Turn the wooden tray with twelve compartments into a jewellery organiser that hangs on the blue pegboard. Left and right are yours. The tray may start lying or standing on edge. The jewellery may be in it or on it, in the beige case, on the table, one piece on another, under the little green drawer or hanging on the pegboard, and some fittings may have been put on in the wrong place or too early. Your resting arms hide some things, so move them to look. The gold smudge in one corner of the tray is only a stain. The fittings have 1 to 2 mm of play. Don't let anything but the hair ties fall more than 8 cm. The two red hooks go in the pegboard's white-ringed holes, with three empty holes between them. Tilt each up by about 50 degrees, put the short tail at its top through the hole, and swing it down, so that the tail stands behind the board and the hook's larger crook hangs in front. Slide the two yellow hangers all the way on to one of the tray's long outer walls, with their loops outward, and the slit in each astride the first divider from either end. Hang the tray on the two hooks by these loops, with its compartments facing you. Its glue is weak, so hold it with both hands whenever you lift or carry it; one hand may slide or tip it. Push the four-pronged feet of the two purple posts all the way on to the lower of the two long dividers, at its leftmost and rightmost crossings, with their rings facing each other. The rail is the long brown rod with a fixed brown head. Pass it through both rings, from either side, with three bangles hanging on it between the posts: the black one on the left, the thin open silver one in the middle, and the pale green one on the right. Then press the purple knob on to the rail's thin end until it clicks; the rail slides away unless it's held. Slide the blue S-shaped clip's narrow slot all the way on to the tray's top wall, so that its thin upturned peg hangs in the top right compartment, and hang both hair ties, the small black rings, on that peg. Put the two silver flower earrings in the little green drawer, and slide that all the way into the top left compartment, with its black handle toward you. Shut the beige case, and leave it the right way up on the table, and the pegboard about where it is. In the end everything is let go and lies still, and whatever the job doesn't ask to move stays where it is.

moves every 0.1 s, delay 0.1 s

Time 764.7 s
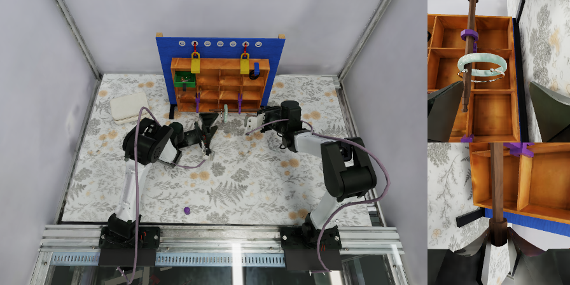C560 R553718412451546574499415552020 L506728401593504536498600494088

L465461478502496496505
L468458481501496495500
L470462488496493493500
L472472494490490492500
L472485500484486491500
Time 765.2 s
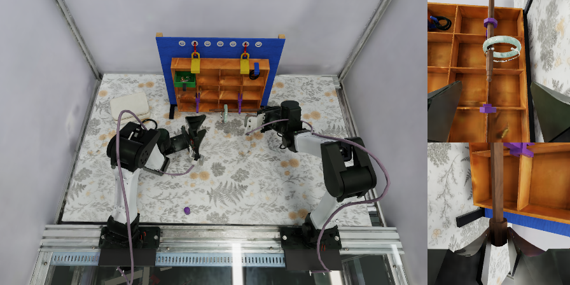C560 R553718412451546574499415552020 L495719394591502542502600491092

L472491505481483490500
L472497509479481490500
L471503510477480490500
L472505510477480489500
L472506510478479488500
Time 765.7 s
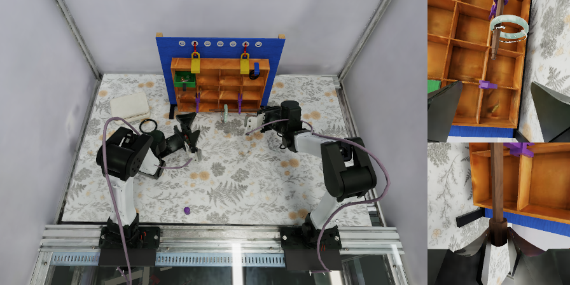C560 R553718412451546574499415552020 L488717395581504558516595472092

L473508509479479487500
L472509509479479487500
L473508508480479487500
L475506507482478486500
L475506505483478485500
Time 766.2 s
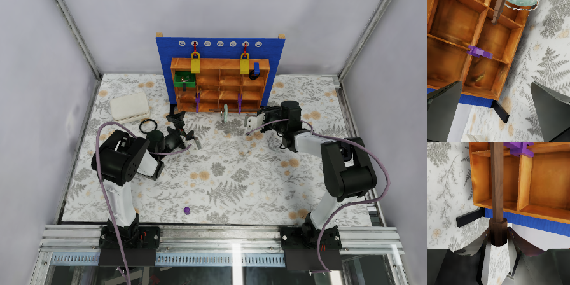C560 R553718412451546574500415552020 L479720399565509575537583458092

L477508503483478485500
L477508502484478485500
L477505502485478484500
L477504501487477484500
L476505500487477484500
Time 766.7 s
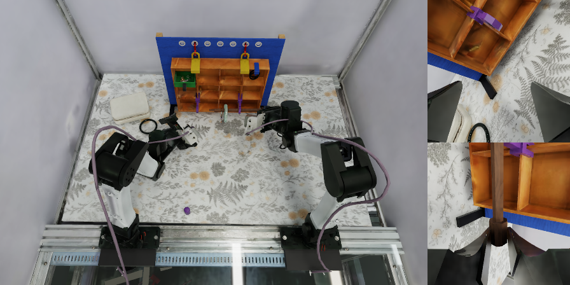C560 R553718412451546574500415552020 L472724401546516587560568457092

L476505499489476483500
L476504499490476483500
L476503498491475483500
L476501498492475483500
L476499497494475482500
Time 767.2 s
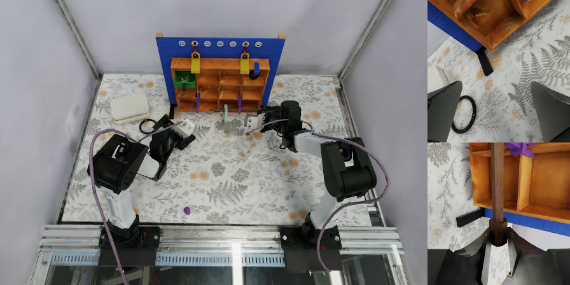C560 R553718412451546574500415552020 L465728400524523594580551467092

L476497497496474482500
L476496497498474482500
L477496497499474483500
L476494497501473483500
L476492497502473483500
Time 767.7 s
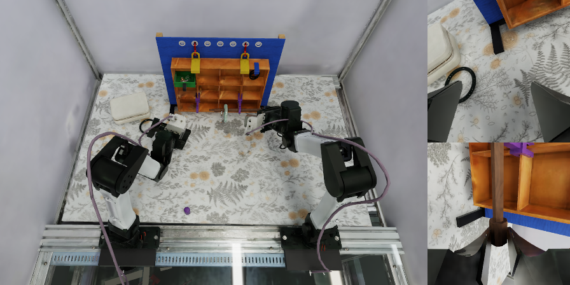C560 R553718412451546574500415552020 L457731398500527596593534490092

L476490497505473483500
L476488498506472483500
L476487498508472484500
L476488498509472484500
L476489498510473485500
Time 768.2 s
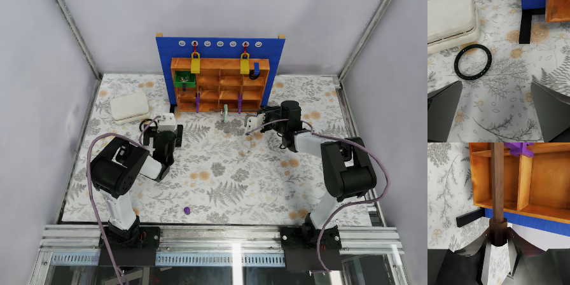C560 R553718412451546574500415552020 L449732396475527593596519521092

L477491499510475487500
L481492500509480490500
L485496502508485492500
L487501503505489495500
L489503505504491496500
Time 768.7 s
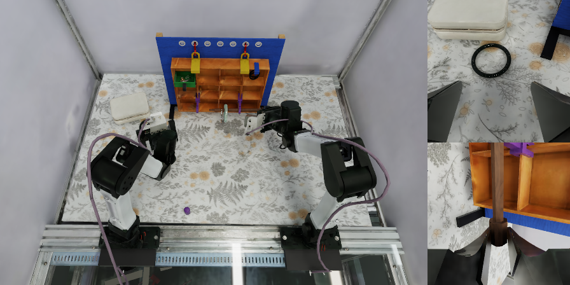C560 R553718412451546574500415552020 L443731395458523588591507542092

L489501507505492496500
L489499508506492496500
L490498508506493496500
L491496507505494497500
L492493507505495497500
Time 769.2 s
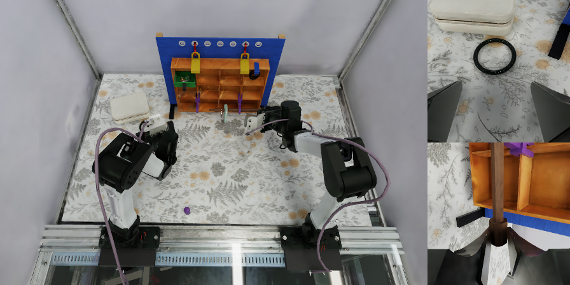C560 R553718412451546574500415552020 L442734395454523586589505546092

L494492507505496498500
L494492506505496498500
L494493506504496499500
L494494506504496499500
L494494506503497499500
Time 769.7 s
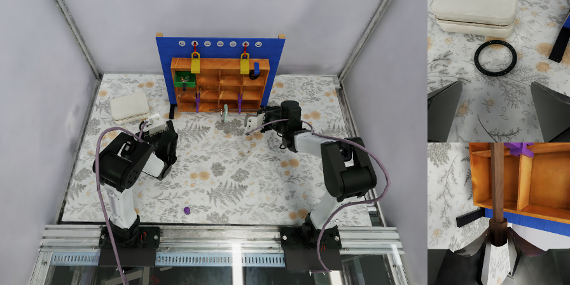C560 R553718412451546574500415552020 L442733396454522586588503547092

L494494505503497499500
L494494505503497499500
L495494505503497499500
L495494505503497499500
L495494505503497499500
L494494505503497499500
L494494505503497499500
L495495504503497499500
L496496504503498499500
L496496503503498499500
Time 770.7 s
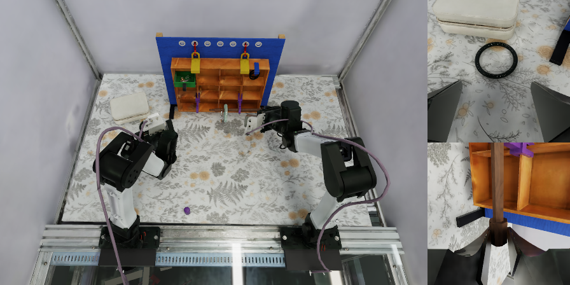C560 R553718412451546574500415552020 L441733396453522585588503548092

L497496503502498499500
L496497503
L496497503
L496497503
L496498502
L496498502
L496498502
L496498502
L494498505
L493499507
L492499509
L494501509
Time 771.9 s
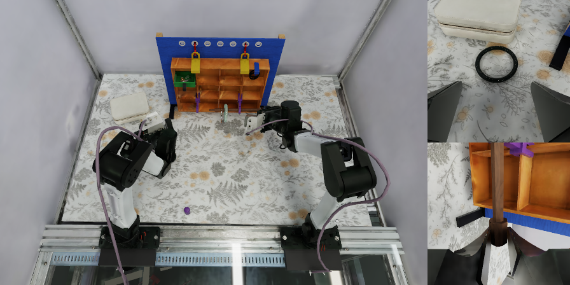C560 R553718412451546574500415552020 L440732397451521585587501550092

L495501510
L497500508
L499500506
L501499505
L502499504
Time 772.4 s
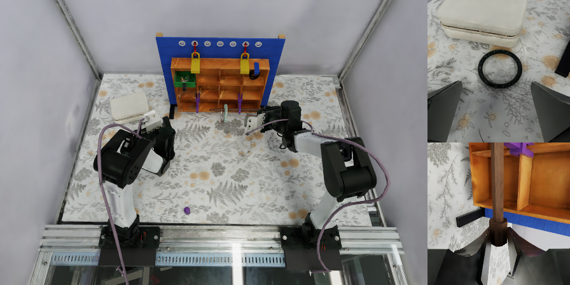C560 R553718412451546574500415552020 L438733399450521584586501551092

L502499504
L502499504
L502499504
L502499504
L502499504
L501499503
L500500502
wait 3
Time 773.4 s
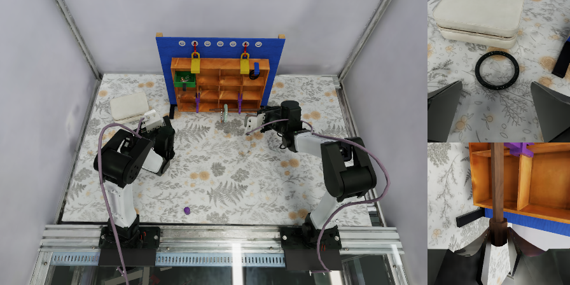C560 R553718412451546574500415552020 L439733400451521585587500550092

L495506508
L491511515
L491511515
L493510514
L496505513
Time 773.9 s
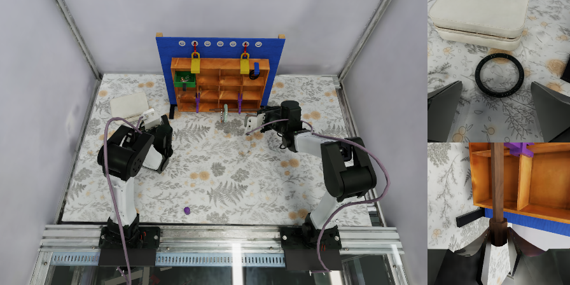C560 R553718412451546574500415552020 L435737403450522584586502551092

L497504514
L496504512
L497504509
L498503508
L498503508
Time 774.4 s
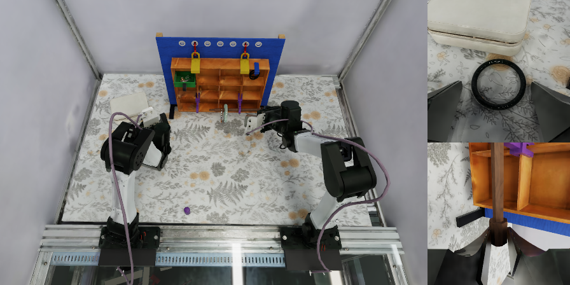C560 R553718412451546574500415552020 L434739408451521584586501550092

L497503507
L497503507
L498501505
L500500503
L501499502
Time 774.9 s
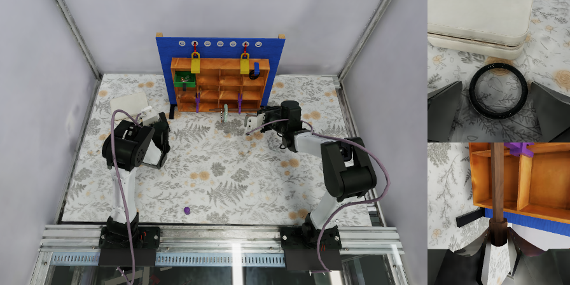C560 R553718412451546574500415552020 L432741410451521584586501550092

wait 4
L501503500
L501506500
L501507500
L500507500
L500505499
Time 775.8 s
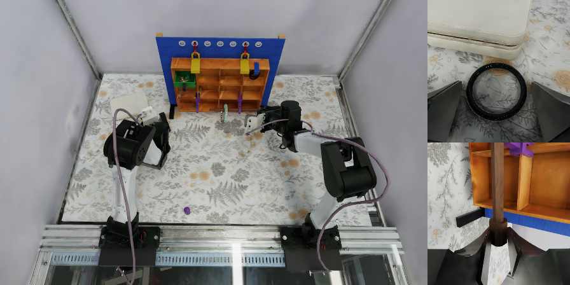C560 R553718412451546574500415552020 L433741410451520585587500550092

L500505498
L500505498
L500505498
L500505497
L500505497
L500505497
L500505497
L499505497
L499505497
L500505497
L500505497
L500505497
L499505497
L499505497
L500505497
L499505497
L499505497
L499505497
L500505497
L499505497
L500505497
L499505497
L499505497
L499505497
L500505497499500500473
L500505497499500500473
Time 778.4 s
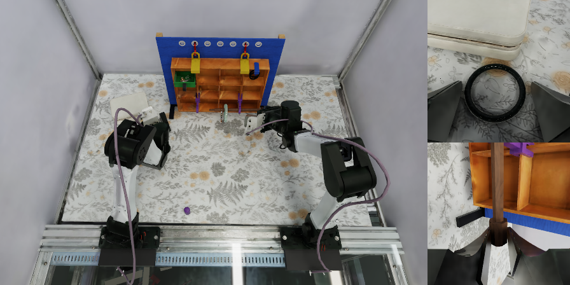C560 R553718412451546574500415552020 L433741411451519585587500550085

L499505497499500501481
L499505497498500501490
L499505497498500501490
L499505497498500500490
L499505497
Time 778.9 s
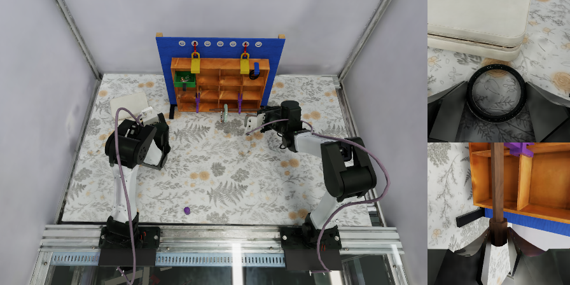C560 R553718412451546574500415552020 L433741411451519585587499550076

L499505497
L500505497
L500505497
L500505497
L499505497
L499505497
L499505497
L500505497
L500505497
L499505497
L499505497
L499505497
L500505497
L500505497
L500505497
L499505497
L499505497
L499505497
L500504497
L500504497
L500504497
L499505497
L499505497
L499504497
L500495497
L500486497
L508474496500502496490
L517462496503503491490
L528458496509504483490
L539457499514506478490
L545464497516507474490
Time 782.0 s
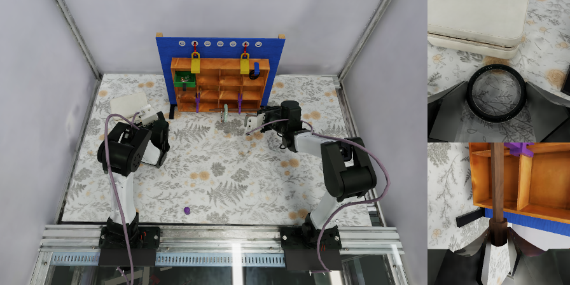C560 R553718412451546574500415552020 L437735408455524586587492548076

L545471494515507473490
L543472493515506471490
L543468494516505470490
L543466494516505468490
L544466494516505468490
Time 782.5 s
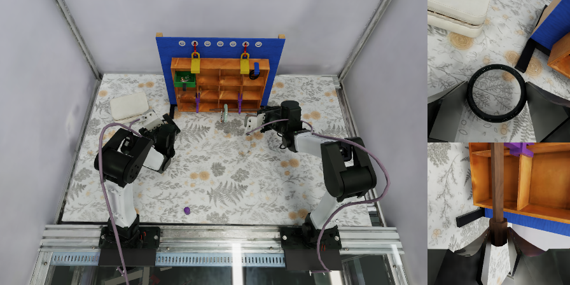C560 R553718412451546574500415552020 L452734404469527591584463539076

L542467492515505468490
L542468491514505468490
L541466489513505467490
L541464489513505466490
L540463489512505466490
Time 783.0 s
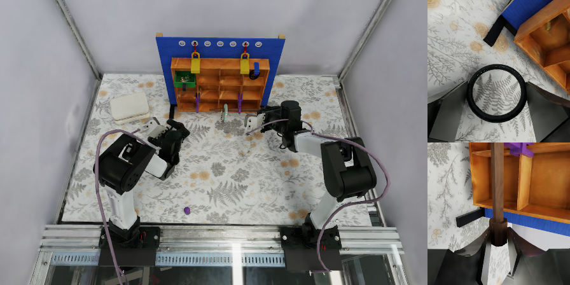C560 R553718412451546574500415552020 L465732398484529594570436532076

L539464489511505466490
L538464490510505465490
L537464490509505465490
L537462492508505465490
L536461493508505465490
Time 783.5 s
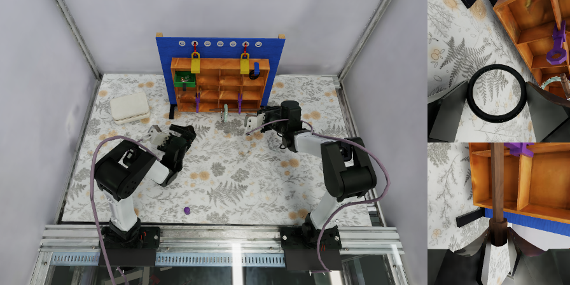C560 R553718412451546574500415552020 L477730393498531595547417529076

L536460496507505464490
L535461498506505464490
L535460510505505464490
L535458521505505465490
L529460522506504472490
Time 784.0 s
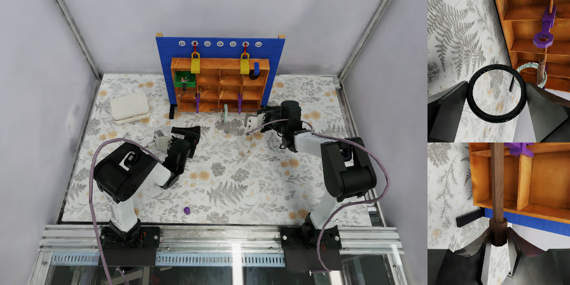C560 R553718412451546574500415552020 L487727391512532594518406530076

L521465528506503480490
L511470528506502486490
L506472531506501490490
L506472529507501491490
L507473523507502493490
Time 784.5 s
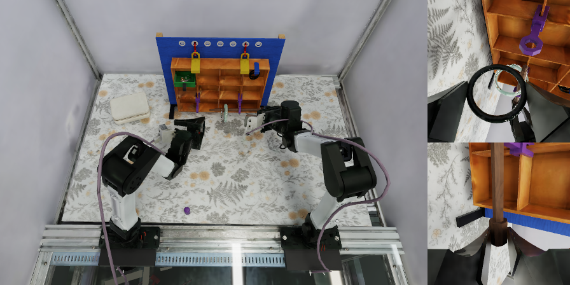C560 R553718412451546574500415552020 L491724400518531594505405530076

L508474520507501494490
L507474518507501495490
L506473518507501495490
L505473518507500495490
L504473519507500495490
